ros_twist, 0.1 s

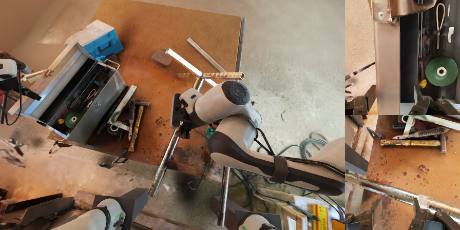R 438 47 296, 0 37 -93, 100 0 0, 54. L 524 745 323, 3 8 -100, -36 -93 -8, 64. Camera 266 43 934, 33 5 -94, 9 -100 -3

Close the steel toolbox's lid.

right_twist: {linear: {x: 0.000, y: 0.000, z: 0.000}, angular: {x: 0.00, y: 0.00, z: 0.00}}
right_gripper: {position: 0.053}
left_twist: {linear: {x: -0.018, y: -0.046, z: 0.016}, angular: {x: 0.37, y: -0.12, z: 0.01}}
left_gripper: {position: 0.064}
